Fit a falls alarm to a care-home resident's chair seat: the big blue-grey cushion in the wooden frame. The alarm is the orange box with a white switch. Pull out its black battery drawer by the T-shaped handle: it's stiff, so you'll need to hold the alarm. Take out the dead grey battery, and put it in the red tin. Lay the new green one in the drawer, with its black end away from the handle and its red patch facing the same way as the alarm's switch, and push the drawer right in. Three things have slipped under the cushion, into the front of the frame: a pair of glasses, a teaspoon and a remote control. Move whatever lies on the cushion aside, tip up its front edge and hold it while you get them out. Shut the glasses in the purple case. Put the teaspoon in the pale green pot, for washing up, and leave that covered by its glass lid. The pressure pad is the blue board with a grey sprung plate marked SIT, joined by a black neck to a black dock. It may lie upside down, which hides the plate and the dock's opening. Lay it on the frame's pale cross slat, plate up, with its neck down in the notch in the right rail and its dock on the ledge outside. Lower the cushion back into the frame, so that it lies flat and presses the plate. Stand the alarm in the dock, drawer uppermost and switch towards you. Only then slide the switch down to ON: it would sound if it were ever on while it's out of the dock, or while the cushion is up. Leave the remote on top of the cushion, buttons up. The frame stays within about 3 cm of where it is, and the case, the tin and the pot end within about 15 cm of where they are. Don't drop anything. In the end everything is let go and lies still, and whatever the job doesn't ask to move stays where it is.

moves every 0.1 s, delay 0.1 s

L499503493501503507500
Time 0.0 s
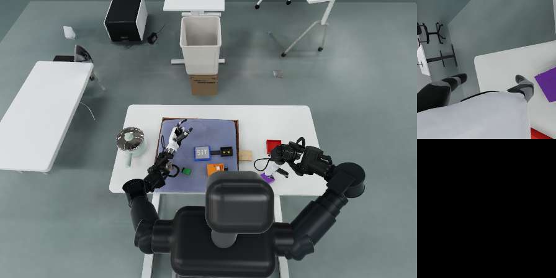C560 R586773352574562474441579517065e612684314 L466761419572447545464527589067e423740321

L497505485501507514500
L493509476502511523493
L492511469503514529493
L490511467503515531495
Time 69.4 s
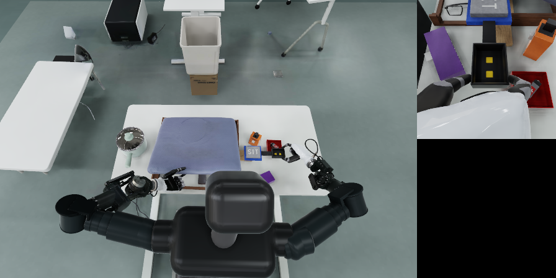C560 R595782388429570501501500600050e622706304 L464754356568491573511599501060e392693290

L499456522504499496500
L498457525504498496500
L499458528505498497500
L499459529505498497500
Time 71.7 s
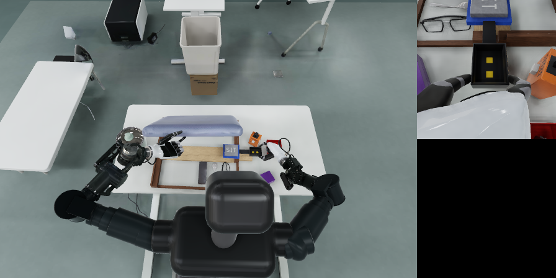C560 R565794397429570502502500600050e610717316 L464719380563475574521597514060e394690295

R472519505e482524505
R489513501e492516499
R497510496
R500503499
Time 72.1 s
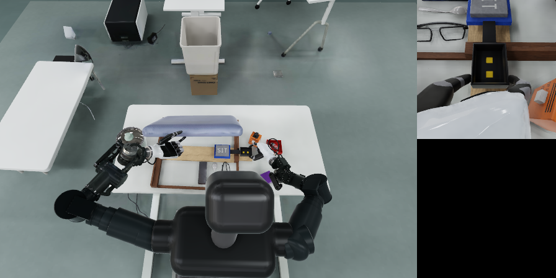C560 R556799399429570501501500600050e603723319 L464719380563475574521597514060e394690295

hold
hold
R500505499499500499490
R500508499
R500509499
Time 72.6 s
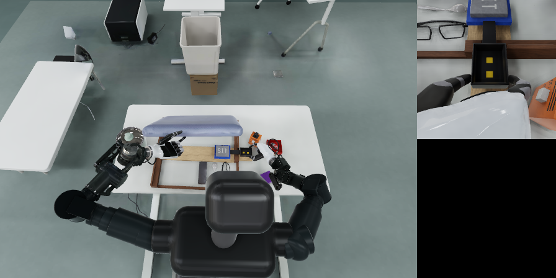C560 R556801399429570501502500600050e603724319 L464719380563475574521597514060e394690295

R499508499
R499507499
R499506500
R499504500
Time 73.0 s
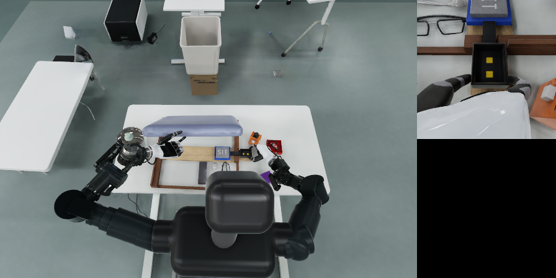C560 R556804399429571501501500600050e602726319 L464719380563475574521597514060e394690295

R499502499
hold
hold
R499504500
R499508500
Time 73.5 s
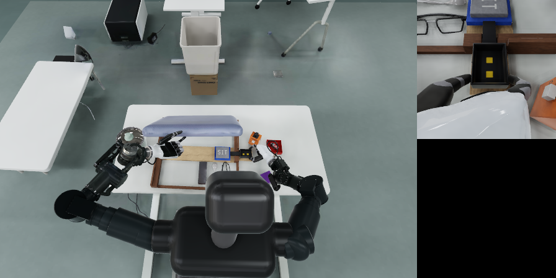C560 R556804399429571501501500600050e601727319 L464719380563475574521597514060e394690295

R499507499
R499503499
R499501500500501500520
R500501500500501500520
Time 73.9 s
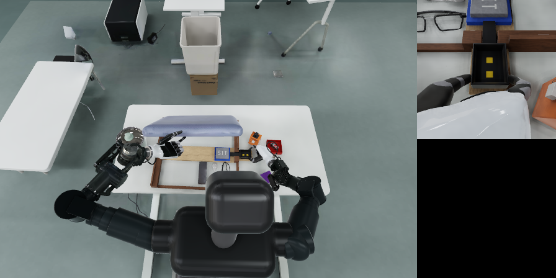C560 R556806399429571501502500600050e600729319 L464719380563475574521597514060e394690295

R499500500499500500515
R500500500500500500506
hold
hold
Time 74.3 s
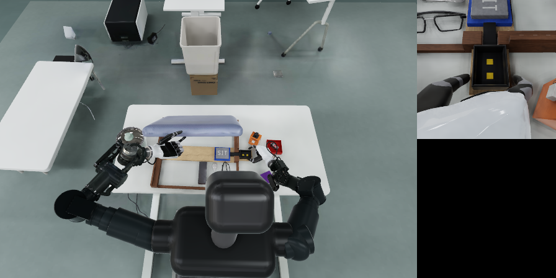C560 R555806399429571501502500600059e600729319 L464719380563475574521597514060e394690295

hold
R501499500
R502497500
R510485500
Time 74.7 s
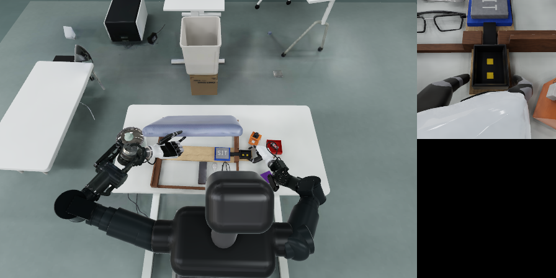C560 R556806399429571501502500600059e602727319 L464719380563475574521597514060e394690295

R517473500
R526476483493506507500
R531484465487512515500
R536493450482515519500e542485458
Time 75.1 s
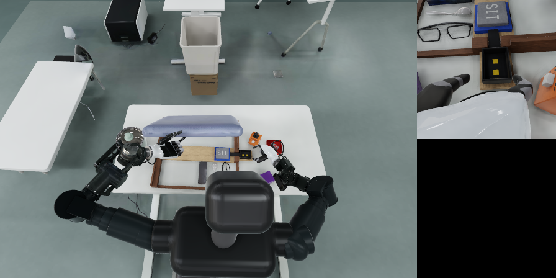C560 R563797392421561501509511599059e611720313 L464719380563475574521597514060e394690295

R539497443479517521500e539485453
R541501437477519520500
R538496439479518519500
R535491439479518517500
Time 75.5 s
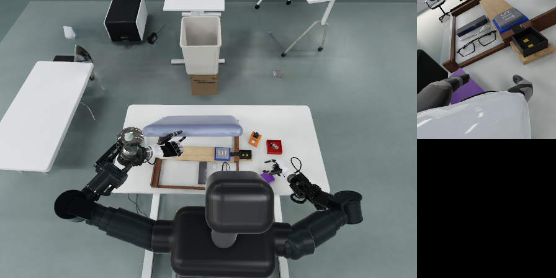C560 R574795371408538506523541588059e623713298 L464719380563475574521597514060e394690295

R535489439478518514500
R523493447480519515500
R513498455482521516500
R487513467486523520500
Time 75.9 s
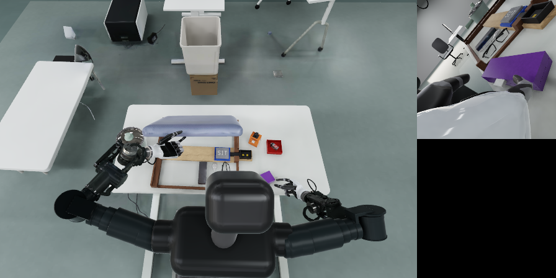C560 R583792349405518525530572563059e629703285 L464719380563475574521597514060e394690295

R468526479490526523500
R460528484492521520500
R465523488494515516500
R480512493497507509500
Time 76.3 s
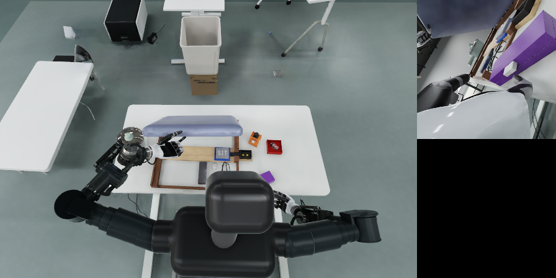C560 R572800342418495557524588542059e629712284 L464719380563475574521597514060e394690295

R492505496
hold
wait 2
R497500507
R494500514
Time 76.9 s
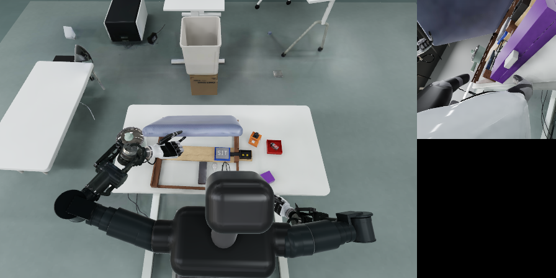C560 R570801341419494558522589540059e628716284 L464719380563475574521597514060e394690295

R493497516
R493495515
R496488511
R497480507
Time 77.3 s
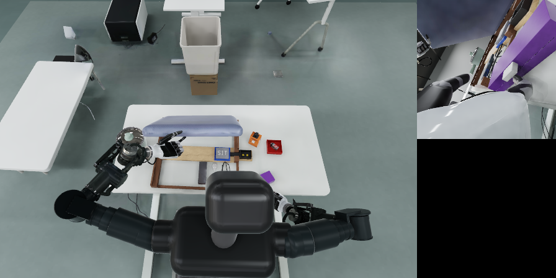C560 R568800347419494558522589540059e627716286 L464719380563475574521597514060e394690295

R498478507
R497479508
R496480511
R495481513
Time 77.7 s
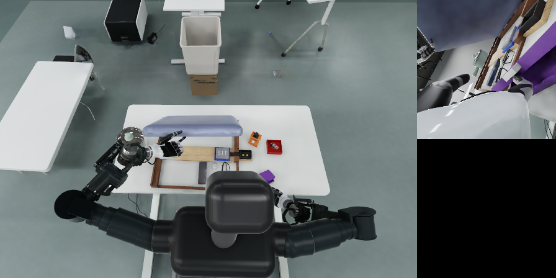C560 R566791350419494558522589540059e628712287 L464719380563475574521597514060e394690295

R494483516
R493485517
R491488518
R490490519
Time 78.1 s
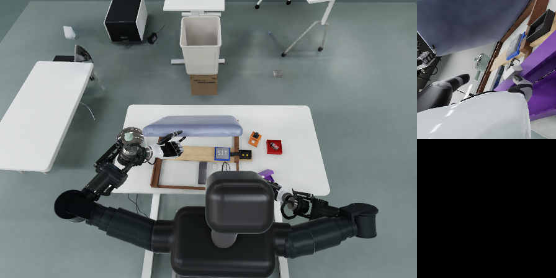C560 R564786356419495558523589540059e628710289 L464719380563475574521597514060e394690295

R490493520
R490495521
R489498521
R489500521
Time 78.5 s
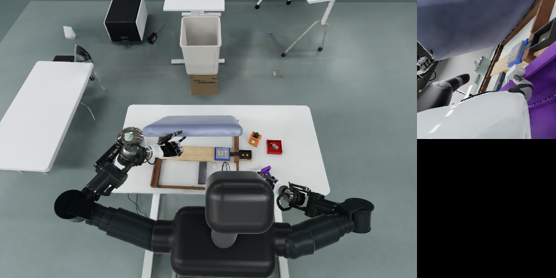C560 R561784364419495558523589540059e626712293 L464719380563475574521597514060e394690295

R493501512
R496500504e497498507
Re499496505
R499496503
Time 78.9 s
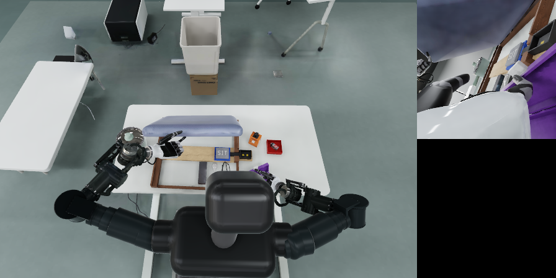C560 R558785367419495558522589540059e625713297 L464719380563475574521597514060e394690295

R500498501
hold
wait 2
R503491491502498498500
R506483482504497497500
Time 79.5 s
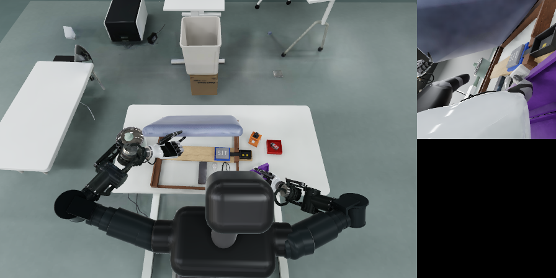C560 R558784367418494557522588541059e625712297 L464719380563475574521597514060e394690295

R501487486513487491500
R494496493522477485500
R489497498525475484500
R488496499525475483500
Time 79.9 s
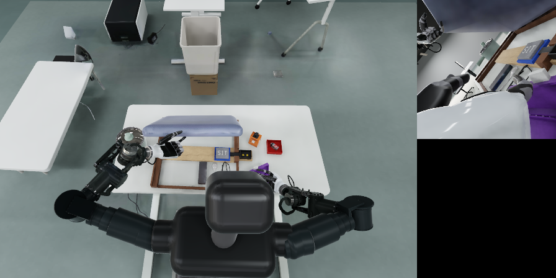C560 R556780362404499529521568571059e626709295 L464719380563475574521597514060e394690295

R487496499524475483500
R486497500524474484500
R484498502524474484500
R483498503524474483500
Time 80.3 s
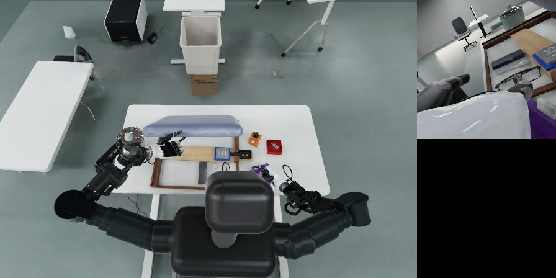C560 R552779360401517497504538592059e625709298 L464719380563475574521597514060e394690295

R481498504525474483500
R481499506525474483500
R478501507524474483500
R476500509524473483500
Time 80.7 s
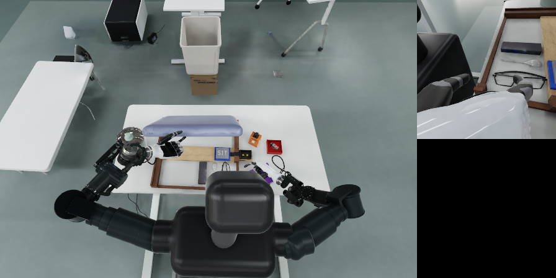C560 R545781360416547472472507596059e621709305 L464719380563475574521597514060e394690295

R474501509524473482500
R473501510525473482500
R473504510524472483500
R474507510523472483500e477502523
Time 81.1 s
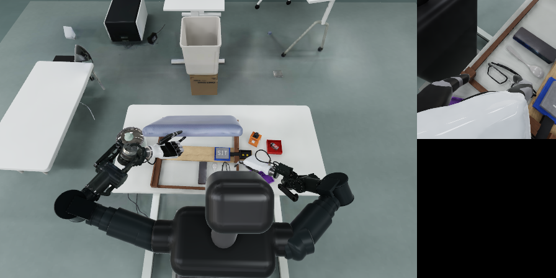C560 R536784363447578466435489575059e613708315 L464719380563475574521597514060e394690295

R476513508522471484500e475507521
R479522506521471485500
R479526505521469485500
R478528504520468485500
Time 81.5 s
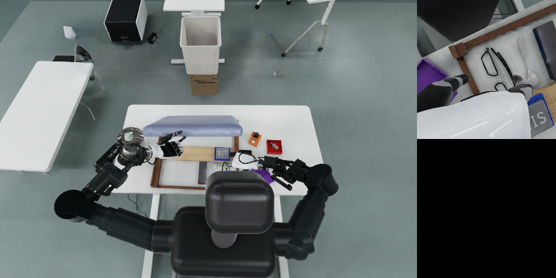C560 R529791366482596480407490536059e602710324 L464719380563475574521597514060e394690295

R482522504515475488500
R484516502511482492500
R491508501506490496500e490509502
R495502500501497500500e499507499
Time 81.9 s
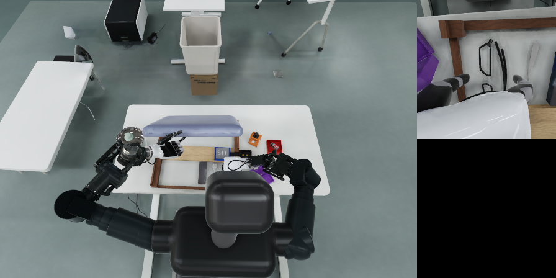C560 R523799368501600498400501504059e590713330 L464719380563475574521597514060e394690295

R502503499
hold
hold
hold
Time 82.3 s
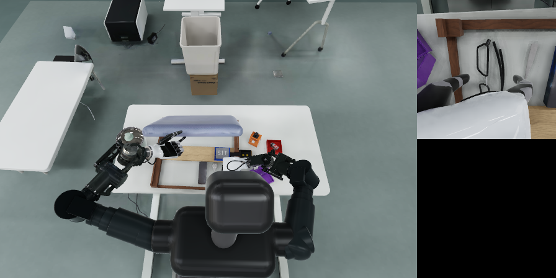C560 R523800367502600498400502503059e589716330 L464719380563475574521597514060e394690295

R499509499
R499518500500498500500
R499523498
R498522499
R498513498500499500460
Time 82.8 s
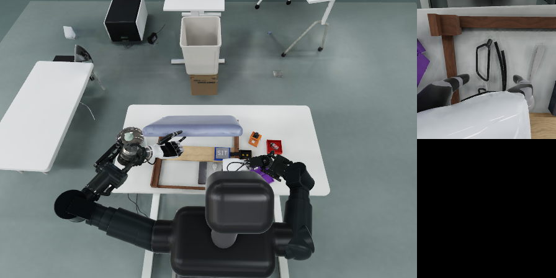C560 R523806368502600498400502501059e587720330 L464719380563475574521597514060e394690295

R498505498500499500460
R499501499500499500460
R500501500500500500460
R500501500500500500460
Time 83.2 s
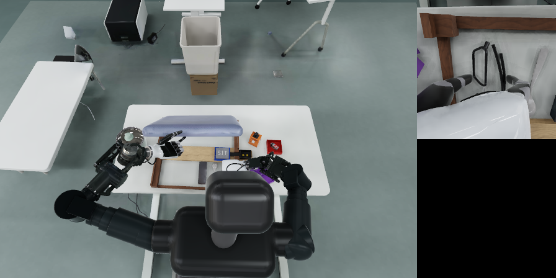C560 R523809368502600498400502500045e586721330 L464719380563475574521597514061e394690295

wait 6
R500486499
R500471499
R511456498500508499490
R521450494500516497490
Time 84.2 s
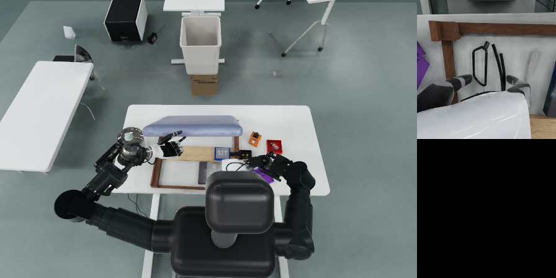C560 R522802366502600496400502502045e590716329 L464719380563475574521597514061e394690295

R532451488500522499490
R536454485501526501490e555463463
R543466478501531505490e556477452
R546476473501534509490
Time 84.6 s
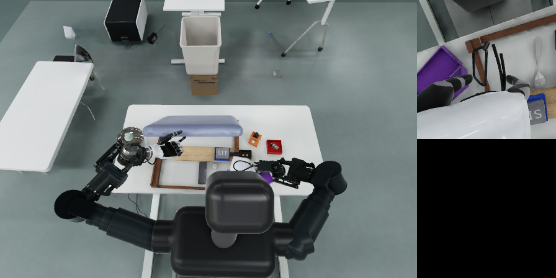C560 R534784360500600496406502535045e609699320 L464719380563475574521597514061e394690295

R545488474500534508490
R542495479501532507490
R536512488500527503490
R531526497498522499490
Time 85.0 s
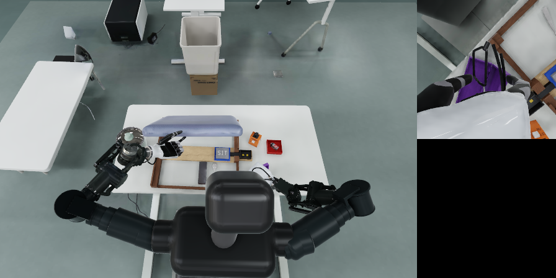C560 R551780352489599501433492574045e622698304 L464719380563475574521597514061e394690295

R523540507497516495490
R519550515496513492490
R510545513496509494490e490536510
R503537507498504496490e494534501
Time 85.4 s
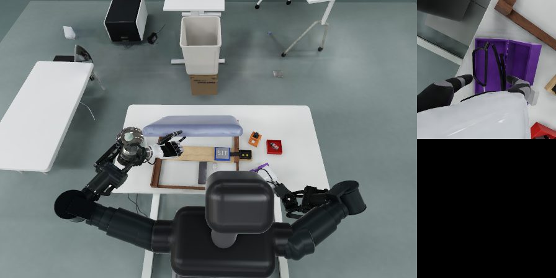C560 R562797358497600501453498588045e620708306 L464719380563475574521597514061e394690295

R504526496497502498490
R500509497
hold
hold
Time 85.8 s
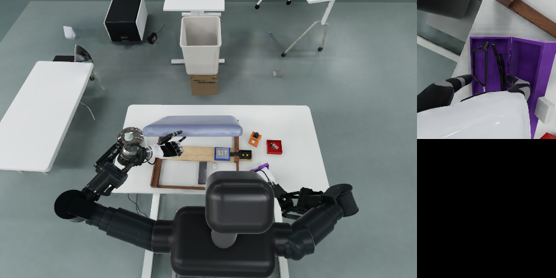C560 R563804357499600498455502589045e619715306 L464719380563475574521597514061e394690295

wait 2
R501502500500504500490
R502505500500507500490
R500509498500504500490
R501513495e501516489
R501509497e502512489
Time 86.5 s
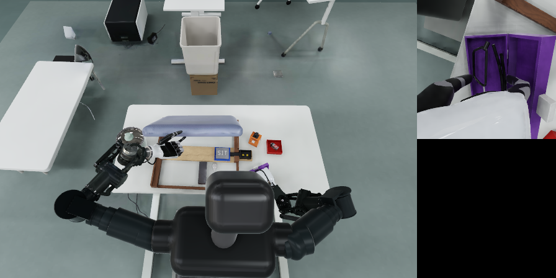C560 R563805358499600500460500592045e619718305 L464719380563475574521597514061e394690295

R502507494
R501506496
R501505498
R501505498e502507492
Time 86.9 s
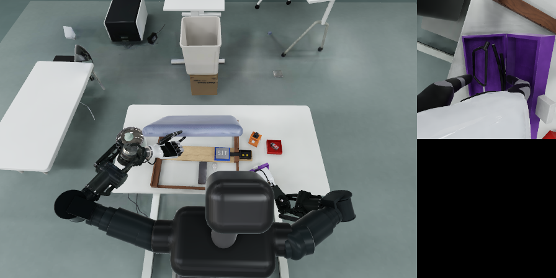C560 R563806359498600500461499592045e620721303 L464719380563475574521597514061e394690295

R501505498e502509489
R502506494498500499525
R502505495498500499525
R502502494498500499517
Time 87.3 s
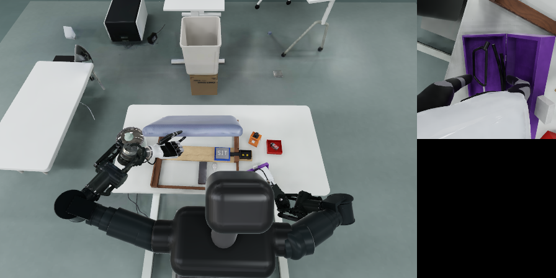C560 R563807358499600499461501592057e620722300 L464719380563475574521597514061e394690295

R501494498499500500506e505502489
R503476495e511491484
R507467485
R507451503497497496500
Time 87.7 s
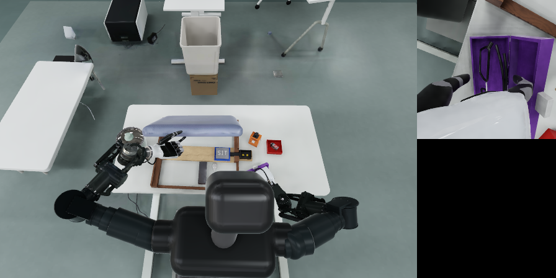C560 R562800357498600497460502592059e622720297 L464719380563475574521597514061e394690295

R505443519495493493500
R499455540494491486500
R495474552492491479500
R488499545487489477500
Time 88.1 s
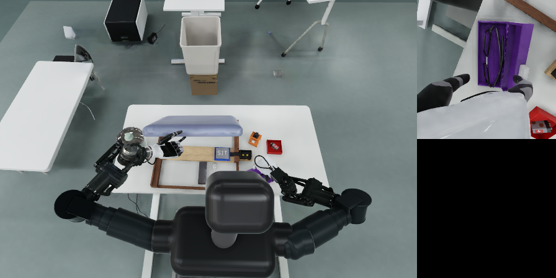C560 R565785365515598485455520587059e622709302 L464719380563475574521597514061e394690295

R487520531482489475500
R491526511482491481500
R493522499485493488500
R498513497492497494500
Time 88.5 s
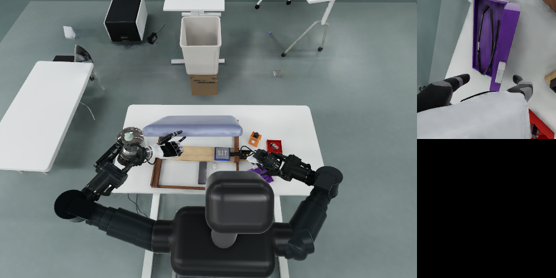C560 R564793372546582465456555571059e606710322 L464719380563475574521597514061e394690295

R497502502
R500499502
hold
hold
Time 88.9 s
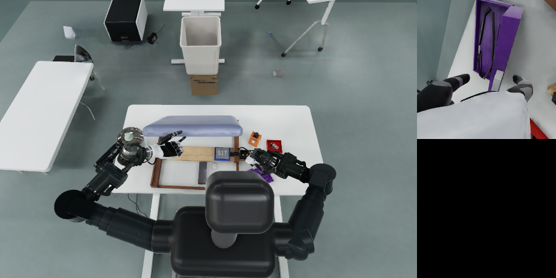C560 R564795372549579463456559567059e603710324 L464719380563475574521597514061e394690295

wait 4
R503498493
R506497487500501500500
R508495482
R509492481
R510493480e512487492
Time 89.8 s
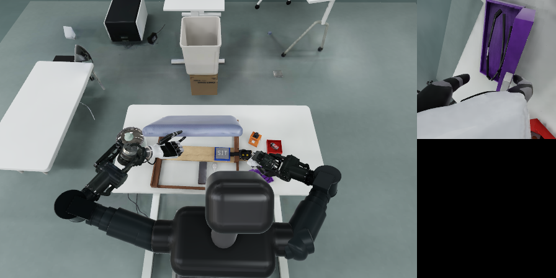C560 R566792366549579463456559568059e607708321 L464719380563475574521597514061e394690295

R511496480e511486492
R509496483
R509501481
R509507479
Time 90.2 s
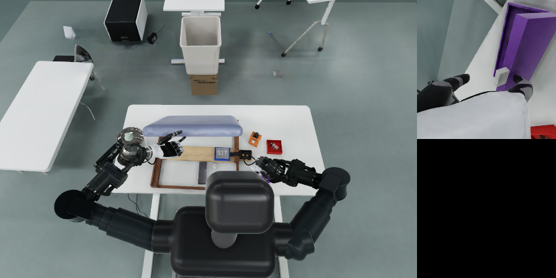C560 R569791359549579464457559568059e612705317 L464719380563475574521597514061e394690295

R509510480
R508513482
R508516484
R505510490e501501498
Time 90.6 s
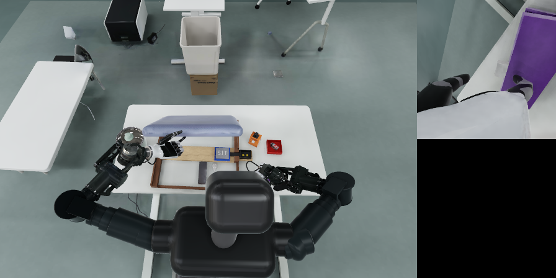C560 R572795353549579463457559568059e615706314 L464719380563475574521597514061e394690295

R502504495e499498501
R499499501
hold
hold
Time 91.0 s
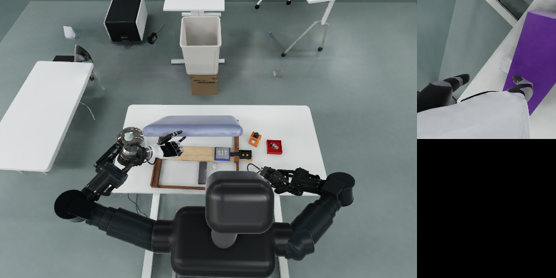C560 R573797351549579463457559568059e615706314 L464719380563475574521597514061e394690295

hold
R499490499
R499481499
R479486506503494504500
R459495510505488508500
R443502510506484512500
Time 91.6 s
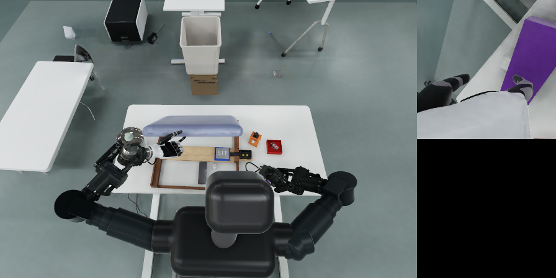C560 R567792352548581467451556567059e614705315 L464719380563475574521597514061e394690295

R438506511506483513500
R437509509506483512500
R437510509506483512500
R436510508505482512500
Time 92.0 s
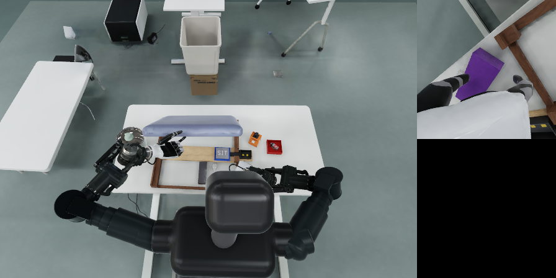C560 R539795358536593489424536555059e605711322 L464719380563475574521597514061e394690295

R437510508505482512500
R436510509506483512500
R437511509506483512500
R436510508506482512500
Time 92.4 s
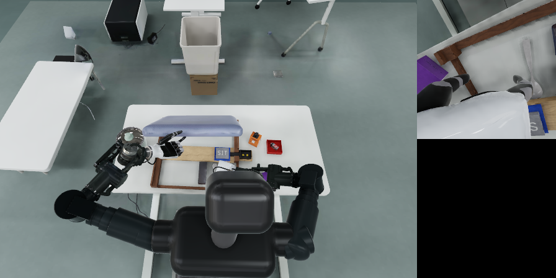C560 R516798363522598504409519538059e595717327 L464719380563475574521597514061e394690295

R437510508506483512500
R449509505504486510500
R461508503503490507500
R480504502501495503500e481503503
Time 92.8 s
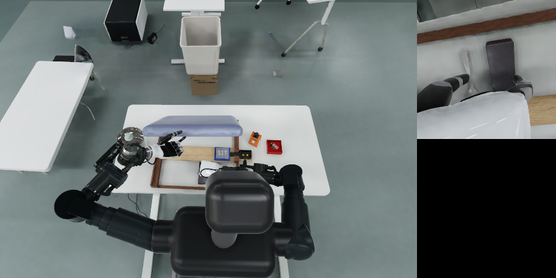C560 R493801367504599515402501518059e581725330 L464719380563475574521597514061e394690295

R493502498e492498502
R498498501
hold
hold
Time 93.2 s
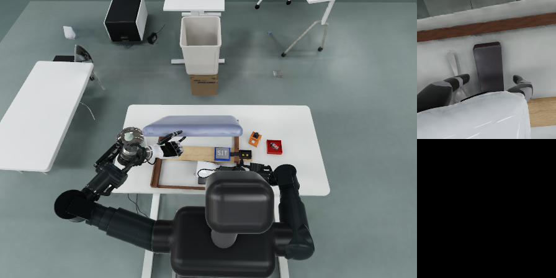C560 R490801367502599515401500515059e576726330 L464719380563475574521597514061e394690295

R500509502
R500517503
R500523501
R499523500
R500514499500500500460
